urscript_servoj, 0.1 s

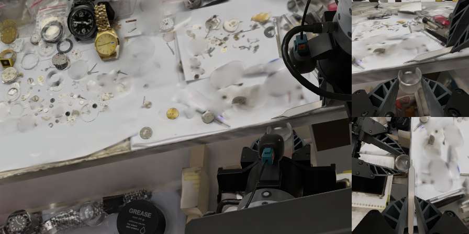R joints -4 -59 -34 -90 55 28 26, 382 -32 25, 1 34 -94, 100 0 1, 8. L joints 85 -57 -23 -103 -46 6 52, 359 34 -21, 81 -14 -57, -18 -98 -1, 32. Camera 3 1 854, 43 17 -89, -13 -96 -25
servoj([-0.0751, -1.0225, -0.5909, -1.5735, 0.9574, 0.4822, 0.4534]) # right
rq_move(229) # right
servoj([1.4862, -1.0008, -0.4077, -1.7944, -0.7954, 0.1102, 0.9148]) # left
rq_move(157) # left

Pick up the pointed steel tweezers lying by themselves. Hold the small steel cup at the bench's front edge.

servoj([-0.0753, -1.0007, -0.5904, -1.6251, 0.9633, 0.5023, 0.4201]) # right
rq_move(255) # right
rq_move(194) # left
